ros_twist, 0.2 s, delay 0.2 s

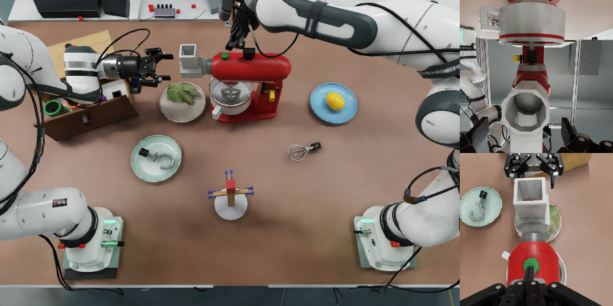R 518 26 367, 1 42 -91, 100 -3 -1, 0. L 526 230 260, -4 -100 4, 100 -4 0, 89. Camera -106 22 1058, 36 1 -93, 0 -100 -1

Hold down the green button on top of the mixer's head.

right_twist: {linear: {x: 0.000, y: 0.000, z: 0.000}, angular: {x: 0.00, y: 0.00, z: 0.00}}
right_gripper: {position: 0.000}
left_twist: {linear: {x: -0.001, y: -0.091, z: 0.002}, angular: {x: 0.01, y: 0.01, z: 0.02}}
left_gripper: {position: 0.089}
